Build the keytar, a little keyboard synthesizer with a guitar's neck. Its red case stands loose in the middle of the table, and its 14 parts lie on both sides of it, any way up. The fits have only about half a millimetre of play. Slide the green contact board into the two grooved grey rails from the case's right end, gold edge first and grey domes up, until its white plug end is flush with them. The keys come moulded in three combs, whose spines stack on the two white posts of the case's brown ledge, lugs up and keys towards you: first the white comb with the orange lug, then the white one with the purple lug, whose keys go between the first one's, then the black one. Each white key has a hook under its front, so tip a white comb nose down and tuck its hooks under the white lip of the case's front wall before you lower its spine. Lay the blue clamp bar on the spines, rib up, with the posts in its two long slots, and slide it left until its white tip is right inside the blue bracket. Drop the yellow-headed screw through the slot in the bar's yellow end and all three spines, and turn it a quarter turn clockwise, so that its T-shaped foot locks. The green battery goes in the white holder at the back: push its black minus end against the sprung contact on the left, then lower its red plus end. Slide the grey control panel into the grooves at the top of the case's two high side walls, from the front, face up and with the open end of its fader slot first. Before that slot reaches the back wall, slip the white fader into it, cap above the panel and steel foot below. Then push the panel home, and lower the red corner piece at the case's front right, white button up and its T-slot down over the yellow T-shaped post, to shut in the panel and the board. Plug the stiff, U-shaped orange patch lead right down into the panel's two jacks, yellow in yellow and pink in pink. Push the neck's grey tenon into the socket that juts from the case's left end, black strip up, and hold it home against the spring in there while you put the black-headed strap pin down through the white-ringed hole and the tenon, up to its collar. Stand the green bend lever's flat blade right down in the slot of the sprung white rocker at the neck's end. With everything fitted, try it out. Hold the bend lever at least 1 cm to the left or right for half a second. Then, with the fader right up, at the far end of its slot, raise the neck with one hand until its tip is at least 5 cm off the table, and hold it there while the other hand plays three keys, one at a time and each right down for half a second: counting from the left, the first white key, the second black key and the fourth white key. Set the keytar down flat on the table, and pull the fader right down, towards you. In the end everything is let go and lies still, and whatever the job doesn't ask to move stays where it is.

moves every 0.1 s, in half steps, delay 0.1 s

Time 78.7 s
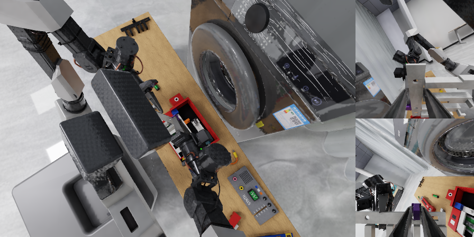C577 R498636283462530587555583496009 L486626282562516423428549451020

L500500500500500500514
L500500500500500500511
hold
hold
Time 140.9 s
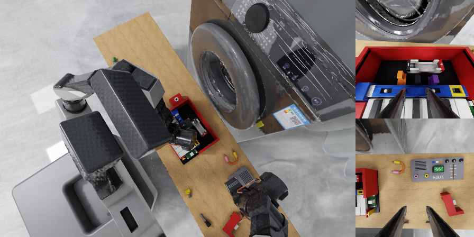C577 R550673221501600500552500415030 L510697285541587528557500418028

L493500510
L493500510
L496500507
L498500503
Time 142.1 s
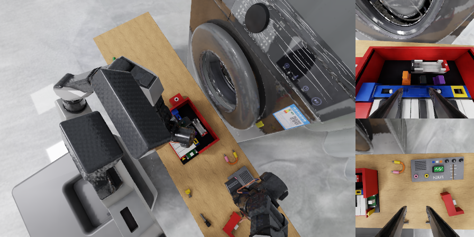C577 R550673221501600500552500415030 L509697287541587528557500418040

hold
L498494496
L496490495
L493484493
L489480491
L483464486
L476450482
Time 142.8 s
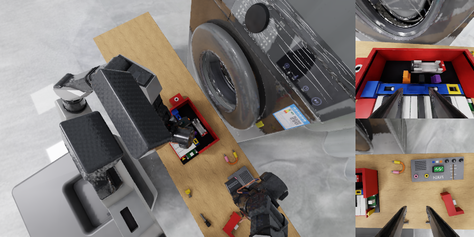C577 R550673221501600500552500415030 L507694286541587529557500418040

L484462485
L495484492
hold
L497502501
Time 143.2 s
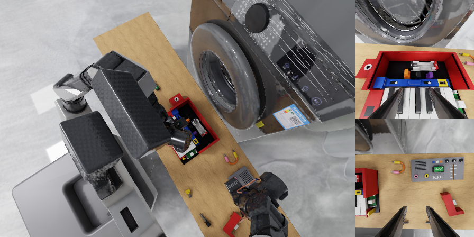C577 R550673221501600500552500415030 L505688284542586527557498418040

L497502501
L497504501
hold
hold
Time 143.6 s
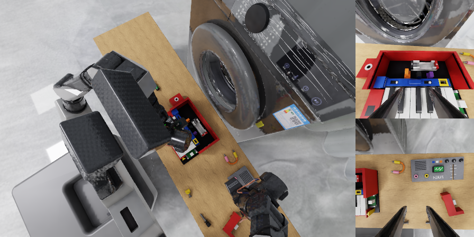C577 R550673221501600500552500415030 L505688284542587528557499418040

hold
hold
R487506501494488501500 L481488521497500505500
R476512501491476503500 L463476543495502508500
R472514503491476506500 L467472547496500507500
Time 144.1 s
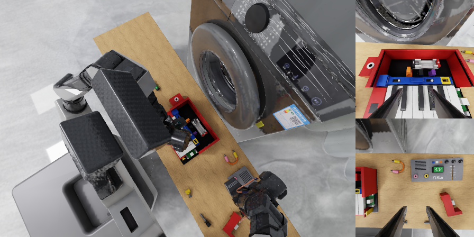C577 R548673221501600497558497419030 L501688287539588526556500417040

R473514501490478505500 L471474552494498506500
R472514503489476502500 L466484556493500510500
R469514504490476505500 L463486564493500510500
R469514504490476505500 L465482565492500509500
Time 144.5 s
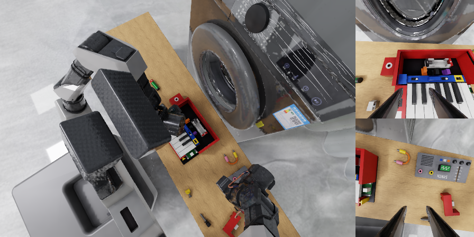C577 R544676221500600490570493429030 L495684297533592523555501417040

R470514502488474504500 L462482569492500509500
R470514502490476505500 L465482565495498508500
R470514502490476505505 L462484566493498510500
R470514502488474504505 L462484566493500510500
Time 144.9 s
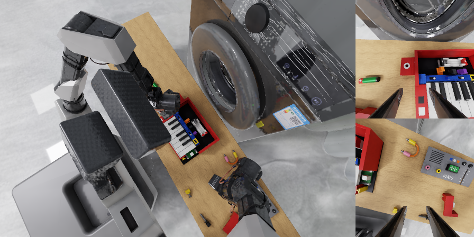C577 R539678221500598483580490441032 L487682309526595517554500416040

R470514502488474504500 L463484567495498508500
R470516502487474506500 L463484564493498507500
R470516502487474506500 L462484566493500510500
R470514502490476505500 L463484564493498510500
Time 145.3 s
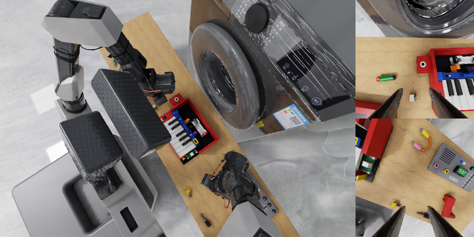C577 R534680222501597475588487455034 L481680320520597513553500415040

R471514500490476505500 L465484565495498508500
R471514500488474504500 L463484567495498508500
R471514500488474504500 L462484566495498508500
R470514502488474504500 L463484564493498510500
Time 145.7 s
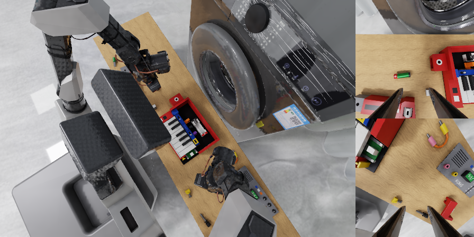C577 R529683222505595468595486473034 L472678333512599508552501414040

R470514502488474504500 L463484567493498510500
R470514502488476504500 L466484566495496508500
R471514500487476506500 L465484565496496507500
R469514499487474506500 L465484565495498508500
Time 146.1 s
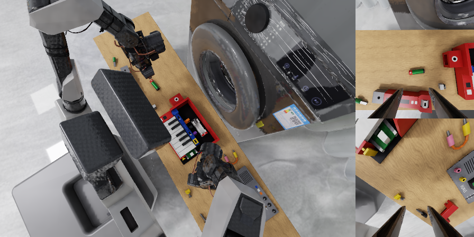C577 R525685222508592462598487488034 L465676344505600504551501414040

R471514500488474504500 L465486565495498508500
R467516503488470504500 L483492541
R463518502485466505500 L495498516
R460520503481462507500
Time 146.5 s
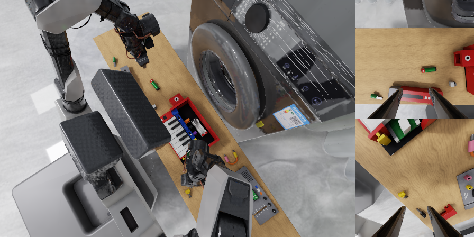C577 R518688222514589456599489510034 L459673353500600501552501414040

R458522501481462507500
R462522504482464505500
R466518501485468505500
R473514501489476502500
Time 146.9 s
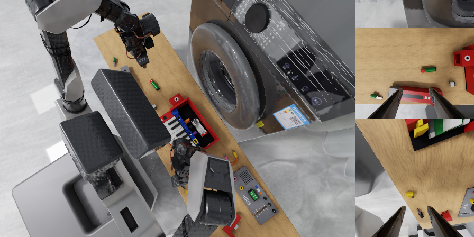C577 R512692223522584451595494532034 L460673353500600501552501414040

R482514498492482502500
R489514495493488503500
R492516495496490502500
R493514496497490501500
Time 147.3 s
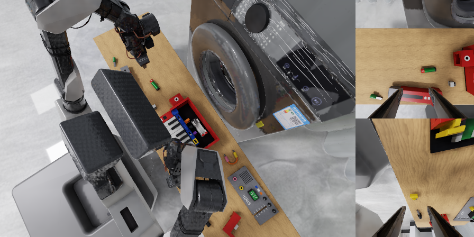C577 R509694222526582448591498542034 L460673353501600501552501414040

R493514496497490501500
R493514496496490502500
R493512496496494502500
R495506497
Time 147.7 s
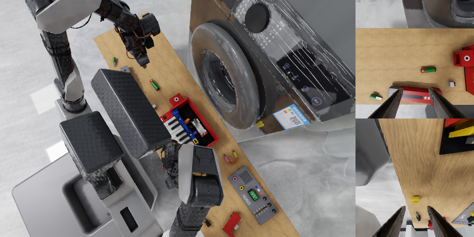C577 R509697221528581448588500547034 L460673353501600501552500414040

hold
hold
hold
R505514489
R510526480
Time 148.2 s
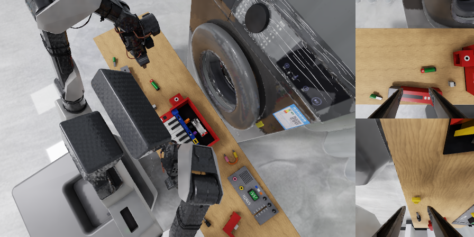C577 R508698221528581448588500548034 L460673353501600501552500414040

R515528474
R513522477
R509518482
R506510487
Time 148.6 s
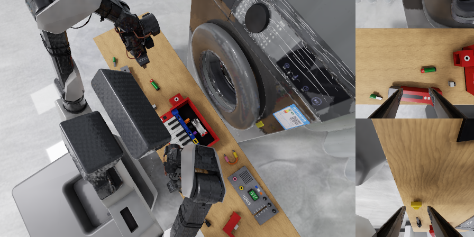C577 R510703217528581448587500548034 L460673353501600501552500414040

R505510489
R505510492
R507512490
R505510492
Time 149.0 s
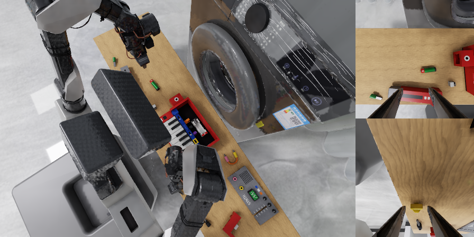C577 R511704216528581448587500548034 L460673353501600501552500414040

R505510492
R504510493
R503506495
hold
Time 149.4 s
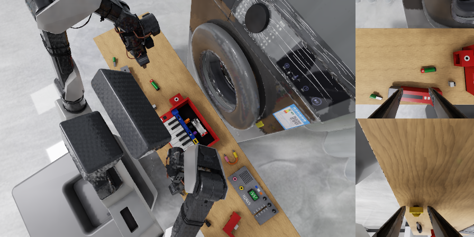C577 R512706214528581448588500548034 L460673353501600501552500414040

hold
hold
hold
R501500498500498500475
R500500500500498500475
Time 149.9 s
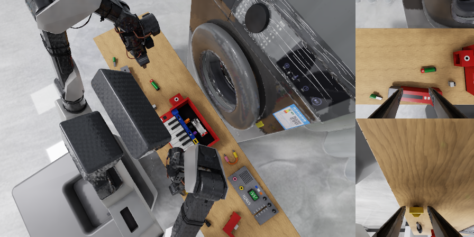C577 R512706214529581448587500549024 L460673353501600501552500414040

R500500500501500498485
R500500500501500498489
R500500500500500500489
R500500500500500500489
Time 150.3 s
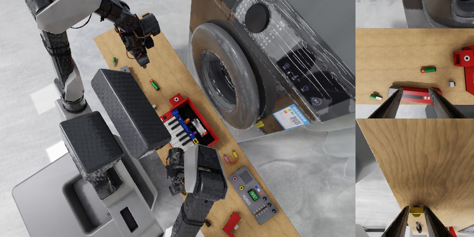C577 R512706214529581448587500549021 L460673353501600501552500414040

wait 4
R499454502
R499408504503502499490
R503420528519512496490
R505454547532522495490
R507476548532526495490
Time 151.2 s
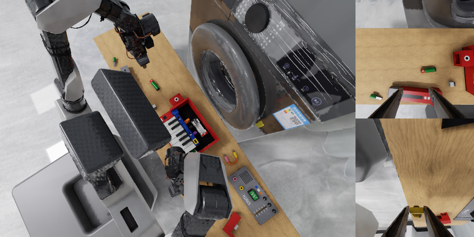C577 R512694217527584453591494542021 L460673353501600501552500414040

R508484546532526492490
R508486546532526492490
R507486545530526494490
R508486546532526495490
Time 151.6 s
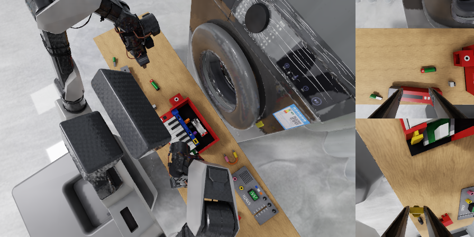C577 R513691224525590464595484525021 L460673353501600501552500414040

R508488546533526493490
R509486544532528492490
R509486542530526494490
R508486543530524494490
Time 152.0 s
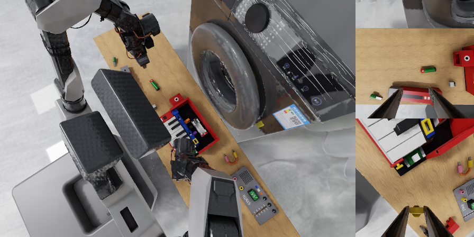C577 R515689234524595482597476500021 L460673353501600501552500414040

R506486542530526494490
R504486541530524494490
R506486542530524494490
R507486540529524493490
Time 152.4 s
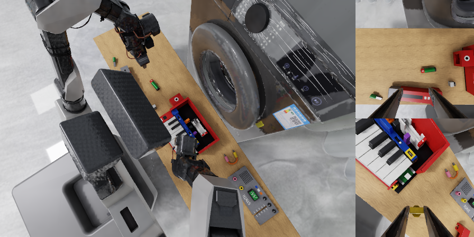C577 R516687243526597497594474477021 L460673353501600501552500414040

R507486540529524493490
R504486541530524494490
R506486542530524494490
R506486542529524493490
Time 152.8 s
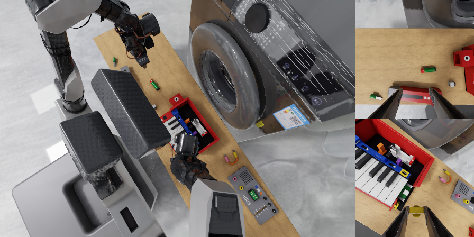C577 R517685250531595510587476458021 L460673353501600501552500414040

R504486541529524493490
R503486540530524494490
R504488538528524494490
R505488539528524494490
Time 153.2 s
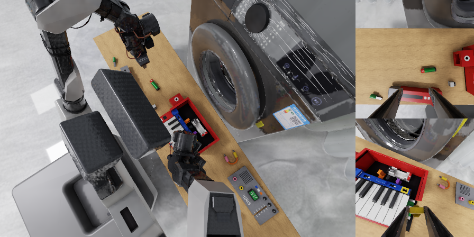C577 R519681259540589524575484436021 L460673353501600501552500414040

R504490541529522493490
R503492540529522493490
R502494537528522494490
R500498522516514498490
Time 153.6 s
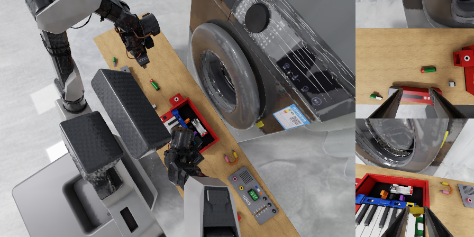C577 R520679267548581533564494423021 L460673353501600501552500414040

R498512511506506499490
R500520507504504498490
R500526507504504498490
R501524503
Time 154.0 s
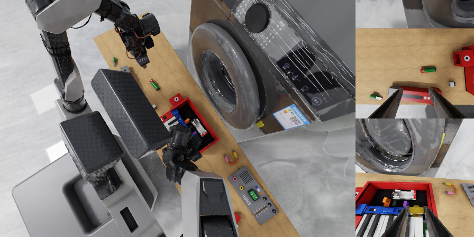C577 R520681270551578536559499419021 L460673353501600501552500414040

R502520501503504499490
R502518501
R502518501503502499490
R503518502501504498490
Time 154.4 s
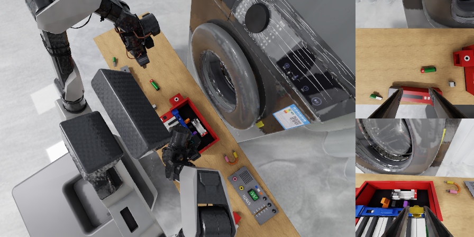C577 R520685271552577537557501418021 L460673353501600501552500414040

R502512501
R500508500
hold
hold
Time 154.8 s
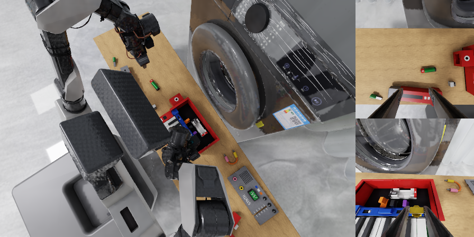C577 R520686270552577536557500418021 L460673353501600501552500414040

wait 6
R502510501
R503518502499498502490
R503520499
R502518497
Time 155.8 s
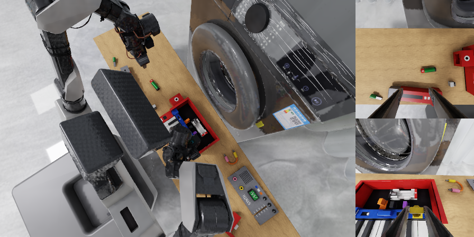C577 R521688271552577537557501418021 L460673353501600501552500414040

R499516497
R498518496
R498516496
R498514496
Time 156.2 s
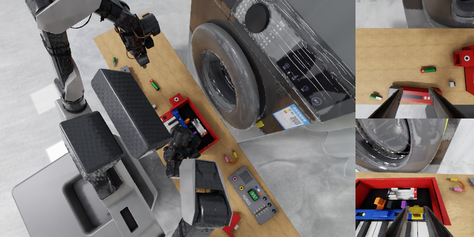C577 R521691271552577537556501417021 L460673353501600501552500414040

R498512496
R497508498
R497506498
hold
